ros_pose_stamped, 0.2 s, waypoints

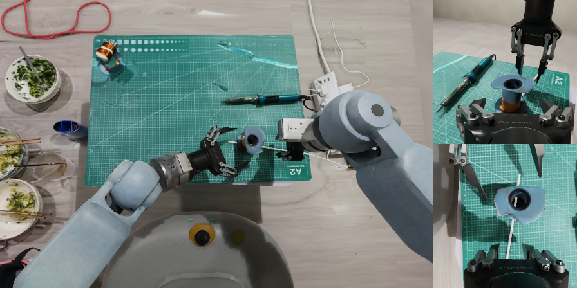R 375 -207 330, 0 8 -100, 100 -1 0, 39. L 378 -110 346, 34 -82 -47, -93 -38 0, 90. Camera 293 7 989, 13 -7 -99, -1 -100 7
right_pose: {position: {x: 0.3751, y: -0.2074, z: 0.3303}, orientation: {x: -0.710, y: -0.703, z: -0.028, w: 0.031}}
right_gripper: {position: 0.0391}
left_pose: {position: {x: 0.3784, y: -0.1099, z: 0.3455}, orientation: {x: 0.711, y: -0.478, z: 0.428, w: 0.286}}
left_gripper: {position: 0.0900}

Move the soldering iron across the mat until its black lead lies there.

right_pose: {position: {x: 0.3843, y: -0.2142, z: 0.3623}, orientation: {x: -0.700, y: -0.711, z: -0.046, w: 0.049}}
right_gripper: {position: 0.0405}
left_pose: {position: {x: 0.3601, y: -0.0691, z: 0.3769}, orientation: {x: 0.712, y: -0.478, z: 0.428, w: 0.286}}
left_gripper: {position: 0.0897}
